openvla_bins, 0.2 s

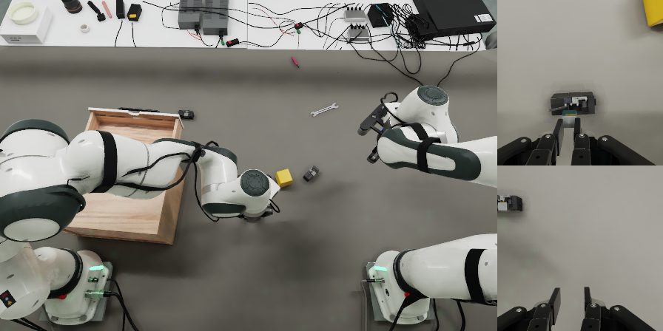R 433 -31 1020, -1 39 92, 70 -66 28, 31. L 11 177 1021, -1 39 92, 100 -2 2, 17. Camera 1074, 1 -39 -92

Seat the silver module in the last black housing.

128 128 128 128 128 128 89 129 129 129 128 128 126 0
